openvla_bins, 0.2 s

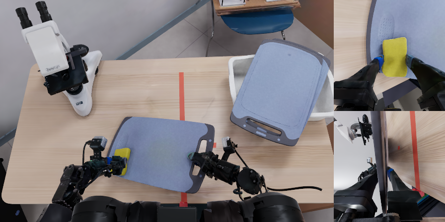R 77 145 864, -76 -24 60, 44 49 75, 7. L -169 174 959, 45 -6 89, 89 -6 -45, 51. Camera 994, -6 -40 -91

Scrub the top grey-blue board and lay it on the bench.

129 128 128 128 128 129 0 147 128 116 134 133 135 27
